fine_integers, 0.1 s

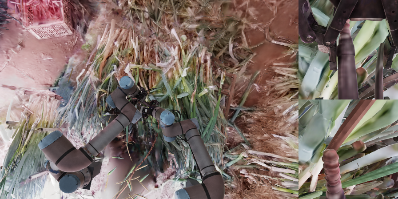R 574 65 581, 25 49 -83, -89 45 0, 61. L 610 112 589, -14 -24 -96, -88 47 1, 69. Camera 405 5 1937, 16 3 -99, 17 -99 0
57427,6524,58124,-13634,22286,4143,6138,61011,11157,58865,14955,-24757,1944,6893

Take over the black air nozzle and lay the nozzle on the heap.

57422,6562,58151,-13635,22286,4143,2097,61125,11098,58962,14924,-24726,2058,8731
